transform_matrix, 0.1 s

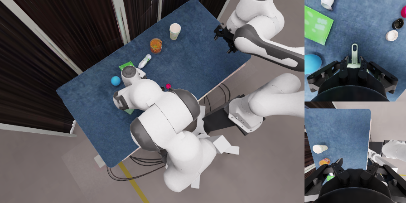R 336 -251 316, 1 0 -100, -100 -2 -1, 85. L 488 215 23, 0 -1 -100, -94 -33 0, 38. Camera 157 336 1144, 18 -15 -97, -60 -80 1
right matrix: 0.023 -1.000 0.013 0.336 -1.000 -0.023 -0.004 -0.251 0.004 -0.013 -1.000 0.316; gripper: 0.085
left matrix: 0.329 -0.944 0.001 0.488 -0.944 -0.329 -0.005 0.215 0.005 0.001 -1.000 0.023; gripper: 0.038

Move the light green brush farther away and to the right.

left matrix: 0.329 -0.944 0.000 0.487 -0.944 -0.329 0.002 0.216 -0.002 0.000 -1.000 0.059; gripper: 0.078
